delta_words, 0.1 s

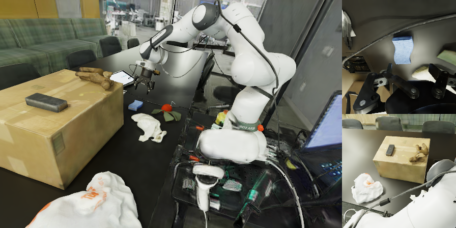R -138 517 1061, -21 94 -28, 93 10 -35, 88. Camera 629, 8 53 84, 99 -14 0

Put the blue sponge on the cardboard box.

R left 6 down 13 away 5 cw 2
